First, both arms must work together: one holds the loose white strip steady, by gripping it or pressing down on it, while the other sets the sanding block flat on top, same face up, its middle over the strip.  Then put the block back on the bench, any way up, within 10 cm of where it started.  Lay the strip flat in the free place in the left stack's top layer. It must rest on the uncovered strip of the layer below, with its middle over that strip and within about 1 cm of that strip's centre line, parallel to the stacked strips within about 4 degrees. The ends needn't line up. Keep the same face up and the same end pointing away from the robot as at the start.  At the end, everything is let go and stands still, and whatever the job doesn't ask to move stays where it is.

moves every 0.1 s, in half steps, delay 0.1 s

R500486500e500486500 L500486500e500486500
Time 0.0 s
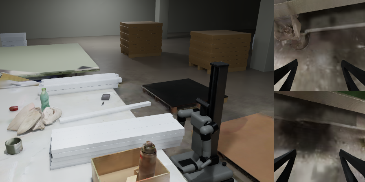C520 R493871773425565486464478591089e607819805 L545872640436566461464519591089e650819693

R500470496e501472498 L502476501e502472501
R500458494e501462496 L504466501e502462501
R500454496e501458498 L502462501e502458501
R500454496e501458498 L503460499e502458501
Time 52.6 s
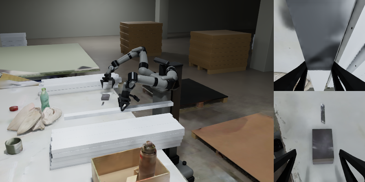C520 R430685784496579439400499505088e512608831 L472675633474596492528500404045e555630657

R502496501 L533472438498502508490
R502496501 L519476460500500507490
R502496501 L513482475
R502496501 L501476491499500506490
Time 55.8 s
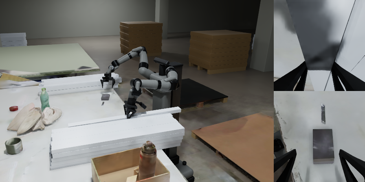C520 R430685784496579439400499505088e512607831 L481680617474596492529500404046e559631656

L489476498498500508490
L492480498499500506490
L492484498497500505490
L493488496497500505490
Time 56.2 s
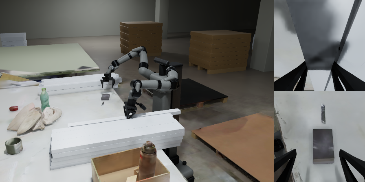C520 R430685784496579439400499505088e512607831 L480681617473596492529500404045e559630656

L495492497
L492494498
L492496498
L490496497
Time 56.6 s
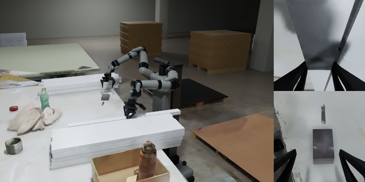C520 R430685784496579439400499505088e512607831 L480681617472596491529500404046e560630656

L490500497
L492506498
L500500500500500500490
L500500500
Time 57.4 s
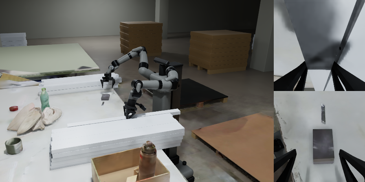C520 R430685784496579439400499505088e512607831 L480681617471595491529500404047e561630656

L500500500500500500505
L498494496
L498492496
L499492495
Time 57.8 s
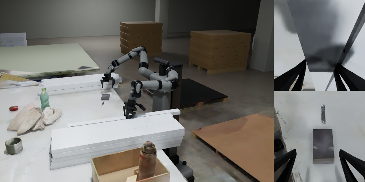C520 R430685784496579439400499505088e512607831 L480682618471595492528500404053e561631656

L500488493
L500482493
L500474493
L500464493
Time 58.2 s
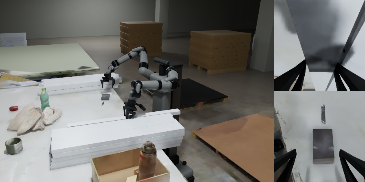C520 R430685784496579439400499505088e512607831 L480682618472596493528501404053e560630656

L506444494499500502506
L509426496498500503506
L526422504498500503526e528480500
L543432510499500502523
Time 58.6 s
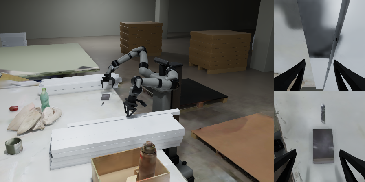C520 R430685784496579439400499505088e513607831 L482670618470595491528500404068e562629656

L540448508500500500521
L525456506501500503511
L509472505501500503506
L501478503
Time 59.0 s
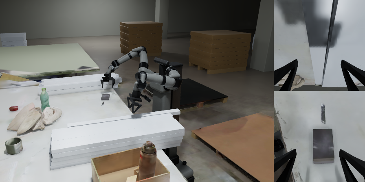C520 R430685784496579439400499505088e513607831 L488665619471595491529500404088e567627656

L498486503
L498488503
L498488503
L498488503
L498488503
L498488503
L498490503
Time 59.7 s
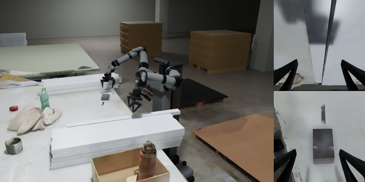C520 R430685784496579439400499505088e513607831 L488664619471595490529499404088e567626656

L499492502
L499496502
L499496502
L499496502
L499496502
L498496503
L499496502
L500496500
hold
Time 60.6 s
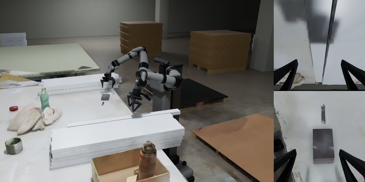C520 R430685784496579439400499505088e513607831 L488664619471595491529500404088e567626656

hold
hold
hold
hold
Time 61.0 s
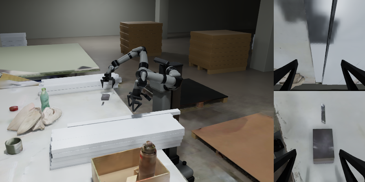C520 R430685784496579439400499505088e513607831 L488664619471595491529500404088e567626656

hold
hold
hold
hold
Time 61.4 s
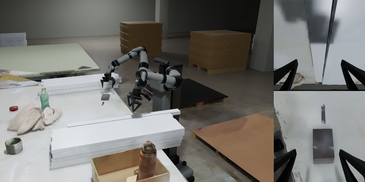C520 R430685784496579439400499505088e513607831 L488664619471595491529500404088e567626656

hold
hold
hold
hold
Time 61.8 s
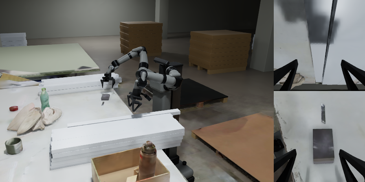C520 R430685784496579439400499505088e513607831 L488664619471595491529500404088e567626656

done
